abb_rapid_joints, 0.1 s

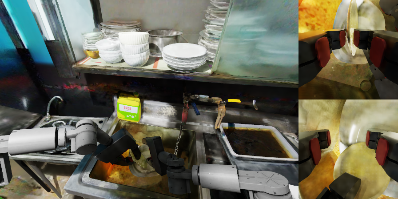R joints 145 -101 -12 51 18 -46 -12, 705 19 50, 62 25 -74, -70 -25 -67, 106. L joints 16 77 8 -78 -67 52 -100, 622 97 84, 28 -32 -91, 37 -84 41, 30. Torso joints 570. Base. Head 0 35. Camera 131 0 876, 81 1 -58, 1 -100 0
T_ROB_R: MoveAbsJ [144.6,-101.3,-11.7,50.9,18.0,-45.6,-12.3], vmax, fine, tool0;
T_ROB_R: g_MoveTo 106.0;
T_ROB_L: MoveAbsJ [16.3,76.5,8.3,-77.8,-67.1,51.8,-99.6], vmax, fine, tool0;
T_ROB_L: g_MoveTo 30.2;
Set_torso [570.3];
Set_base [0.0,0.0,0.0];
Set_head [0.0,35.4];

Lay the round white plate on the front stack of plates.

T_ROB_R: MoveAbsJ [144.6,-101.1,-11.6,51.1,18.0,-45.5,-12.4], vmax, fine, tool0;
T_ROB_L: MoveAbsJ [16.4,76.6,8.3,-77.9,-67.0,51.8,-100.0], vmax, fine, tool0;
T_ROB_L: g_MoveTo 24.3;
